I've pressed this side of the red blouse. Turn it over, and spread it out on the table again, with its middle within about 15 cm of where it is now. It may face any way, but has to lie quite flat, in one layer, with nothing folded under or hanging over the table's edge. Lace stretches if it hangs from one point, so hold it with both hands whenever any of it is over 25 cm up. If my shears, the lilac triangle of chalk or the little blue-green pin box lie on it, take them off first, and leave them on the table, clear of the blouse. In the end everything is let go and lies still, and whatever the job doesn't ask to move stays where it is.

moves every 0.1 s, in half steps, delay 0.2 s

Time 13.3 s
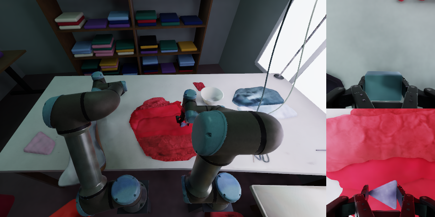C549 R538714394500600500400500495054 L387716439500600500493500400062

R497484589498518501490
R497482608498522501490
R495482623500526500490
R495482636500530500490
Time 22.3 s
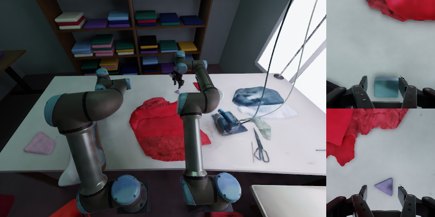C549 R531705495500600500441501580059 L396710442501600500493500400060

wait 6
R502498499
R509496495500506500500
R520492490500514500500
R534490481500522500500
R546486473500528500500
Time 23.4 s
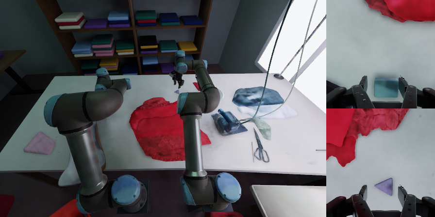C549 R531704494500600500442501582059 L397710442501600500493500400060

R555486462500534500500
R562484451500542500500
R567484439500546500500
R571484425500550500500
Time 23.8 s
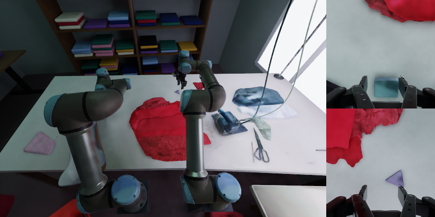C549 R540701488500600500461501592059 L397710442501600500493500400060

R571486412502552499500
R571490400503556501500
R569494388501558502500
R567498376501560502500
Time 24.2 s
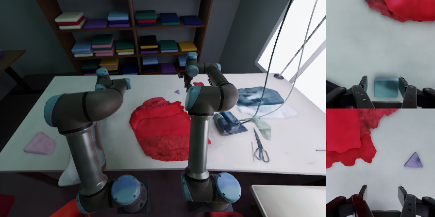C549 R553698472501600500493500600059 L397710442501600500493500400060

R561504367500562500500
R554510359500562500500
R548516353500560500500
R540520349500558500500
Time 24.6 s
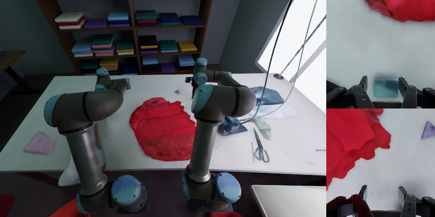C549 R563698452500600500527500596059 L397710442501600500493500400060

R531524347500558500500
R525528349498556501500
R518532354500554500500
R511534362500548500500
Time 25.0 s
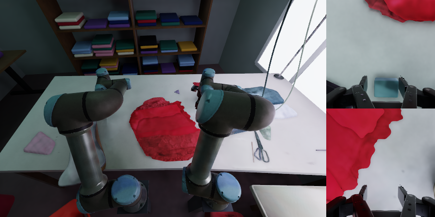C549 R570702421500600500563500577059 L397710442501600500493500400060

R504536373500544500500
R502534386500538500500
R499530404500534500500
R499526423500528500500
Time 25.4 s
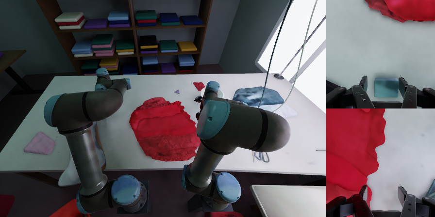C549 R571709397500600500583500556059 L397710442501600500493500400060

R498520442498520501500
R499514465500512500500
R500506485
R501504496
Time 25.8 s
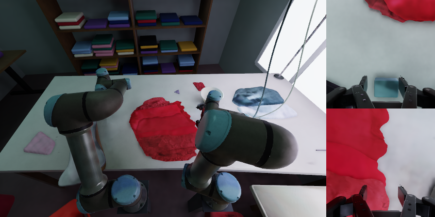C549 R571712385500600500590500544059 L397710442501600500493500400060

R500502500
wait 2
L518500511501504502500
L575502537501518502500
L658506569499536503500
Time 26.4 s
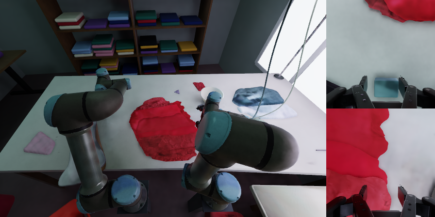C549 R571712385500600500590499544059 L397710442501600500493501400060

L743510591498554501500
L812514590498568501500
L716510553500548500500
L742512536500552500500
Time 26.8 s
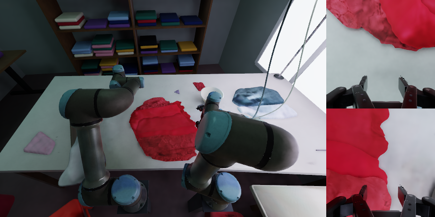C549 R571712385500600500590500544059 L428710454500600500469500405060

L786514516500560500500
L759512514500552500500
L747514486498550501500
L757514464498552501500
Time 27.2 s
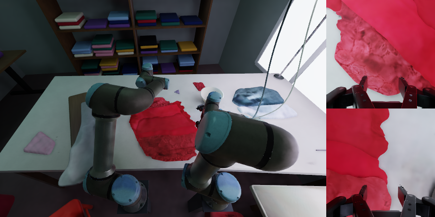C549 R571713385500600500590500544059 L485712461500600501433501425060

L731512466498548501500
L685512456500538500500
L656510455500532500500
L659510452500532500500
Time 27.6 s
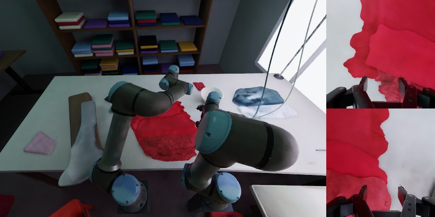C549 R571713385500600500590500544059 L520713456500600500417500444060

L569506478498514501500
L517506495
L500504500
L498504501
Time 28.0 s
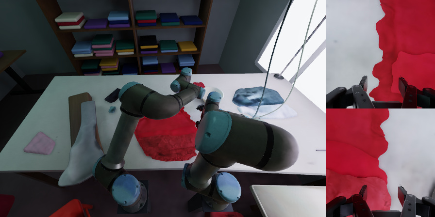C549 R571713385500600500590500544059 L540714450500600500410500456060

L498504501
L498504501
L498504501
hold
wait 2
